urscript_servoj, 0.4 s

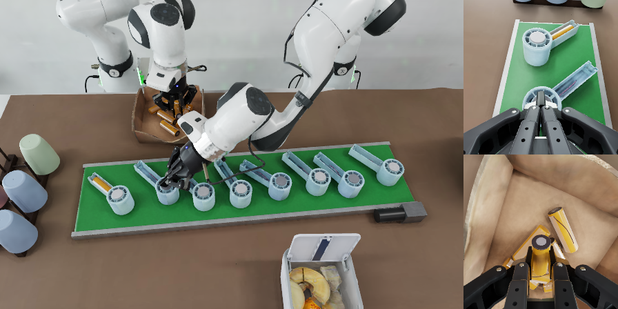R joints 27 -19 13 -159 6 140 15, 277 -171 56, -2 -2 -100, 37 -93 1, 21. L joints -14 44 -40 -93 -9 160 55, 565 -183 97, 10 -65 -75, -99 -14 -1, 0. Camera 1055 -47 880, -59 4 -80, 4 100 2
servoj([0.4794, -0.3374, 0.2275, -2.7822, 0.0967, 2.4377, 0.2624]) # right
rq_move(193) # right
servoj([-0.2369, 0.7614, -0.6950, -1.6225, -0.1510, 2.7873, 0.9576]) # left
rq_move(254) # left

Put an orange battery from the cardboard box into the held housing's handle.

servoj([0.4417, -0.4200, 0.1101, -2.5864, 0.0440, 2.1729, 0.0307]) # right
rq_move(255) # right
servoj([-0.2329, 0.7709, -0.6951, -1.6327, -0.1511, 2.7952, 0.9657]) # left
rq_move(255) # left
